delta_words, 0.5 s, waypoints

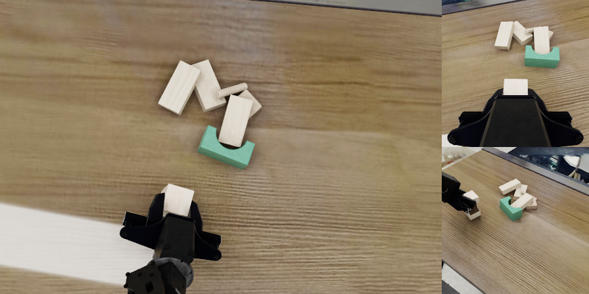R 82 666 91, 13 70 70, 98 4 -22, 28. Camera 725, 19 95 23, 98 -19 0

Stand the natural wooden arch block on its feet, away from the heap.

R right 2 down 3 near 2 tipnear 1 tipright 1 close 12
